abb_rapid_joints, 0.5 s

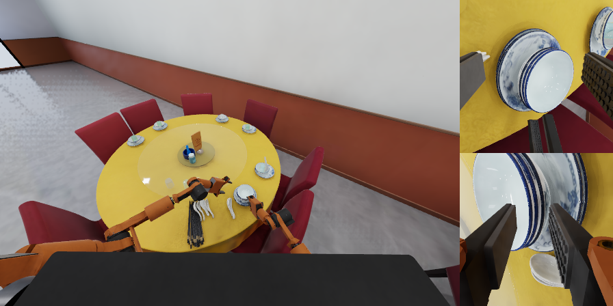R joints 110 -90 -115 -68 -3 41 106, 531 -121 99, 71 16 -69, -67 -15 -73, 25. L joints -110 -92 144 -73 -11 48 -96, 587 18 158, 43 -47 -77, 52 -57 64, 71. Torso joints 132. Base. Camera 54 3 958, 73 0 -68, 1 -100 1
T_ROB_R: MoveAbsJ [109.8,-89.5,-114.7,-68.2,-2.8,40.7,105.7], vmax, fine, tool0;
T_ROB_R: g_MoveTo 25.1;
T_ROB_L: MoveAbsJ [-110.1,-92.3,143.7,-73.3,-11.2,47.8,-95.6], vmax, fine, tool0;
T_ROB_L: g_MoveTo 70.6;
Set_torso [131.7];
Set_base [0.0,0.0,0.0];

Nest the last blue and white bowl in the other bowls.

T_ROB_R: MoveAbsJ [105.3,-88.2,-114.0,-78.7,-2.9,46.7,104.6], vmax, fine, tool0;
T_ROB_R: g_MoveTo 43.5;
T_ROB_L: g_MoveTo 72.6;
